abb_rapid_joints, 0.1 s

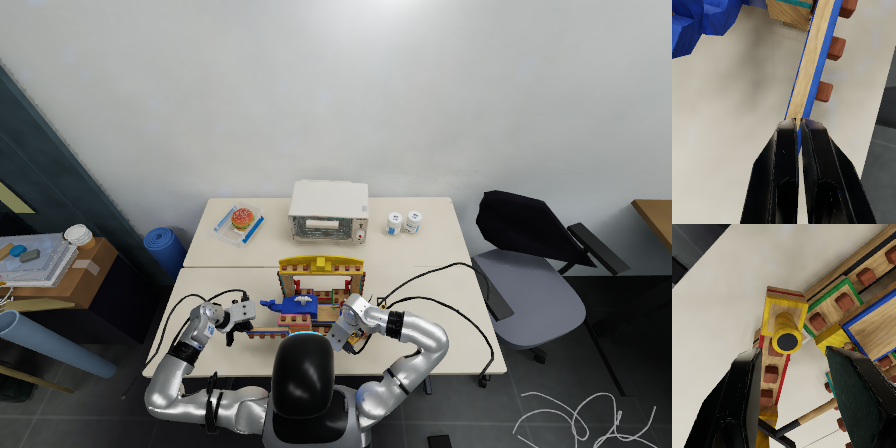R joints -113 -74 80 -35 24 24 84, 210 -101 151, 1 1 -100, 66 75 2, 35. L joints -41 105 -23 -17 -48 32 -68, 230 196 134, 12 -48 -87, -97 -24 0, 2. Camera -111 -44 1030, 63 -2 -78, -2 -100 1
T_ROB_R: MoveAbsJ [-113.2,-74.3,79.5,-35.2,23.9,23.9,83.5], vmax, fine, tool0;
T_ROB_R: g_MoveTo 34.6;
T_ROB_L: MoveAbsJ [-41.4,105.4,-22.6,-16.9,-48.4,31.7,-68.2], vmax, fine, tool0;
T_ROB_L: g_MoveTo 2.5;

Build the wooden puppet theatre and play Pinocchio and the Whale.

T_ROB_R: MoveAbsJ [-115.8,-74.6,83.7,-35.0,25.1,23.2,81.6], vmax, fine, tool0;
T_ROB_R: g_MoveTo 34.1;
T_ROB_L: MoveAbsJ [-42.5,105.4,-21.7,-17.1,-48.4,33.5,-69.3], vmax, fine, tool0;
T_ROB_L: g_MoveTo 2.4;
